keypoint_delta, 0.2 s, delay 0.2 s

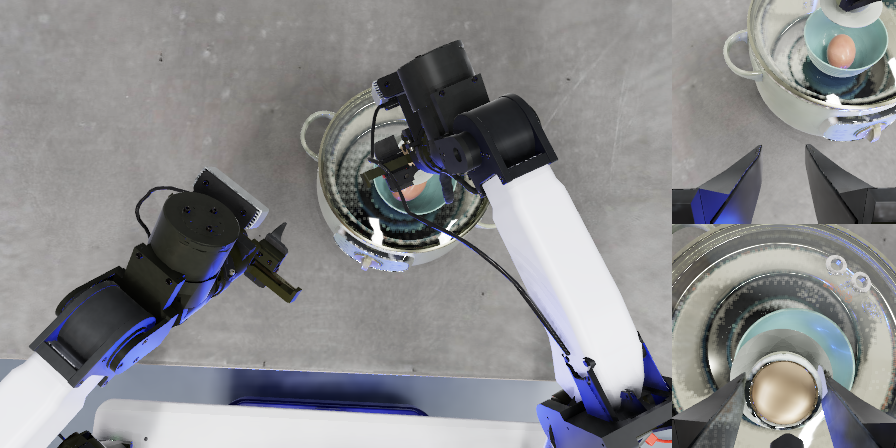R 101 639 215, -11 96 25, 91 0 41, 44. L -73 602 120, 40 77 50, 78 -1 -62, 26. Camera 826, 1 98 19, 100 -1 0

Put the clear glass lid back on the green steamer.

R500499500480501492519501509 L500500500504500497497500503
